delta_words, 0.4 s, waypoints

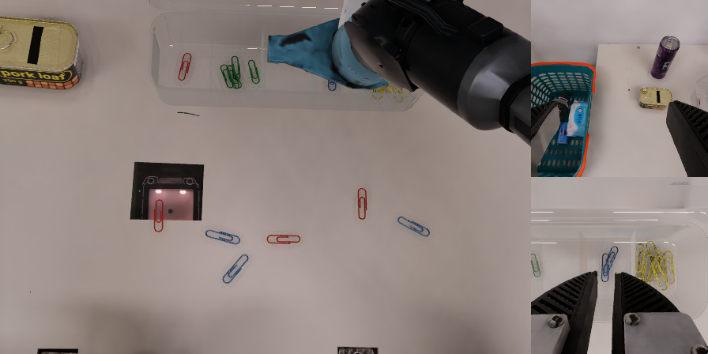R 125 637 350, 0 92 39, 100 0 1, 14. L -303 360 203, -1 60 80, 100 -2 3, 94. Camera 699, 7 94 34, 100 -7 0

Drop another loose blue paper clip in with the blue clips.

R up 38 near 42 tipnear 6 cw 11 tipleft 3 open 9 L right 0
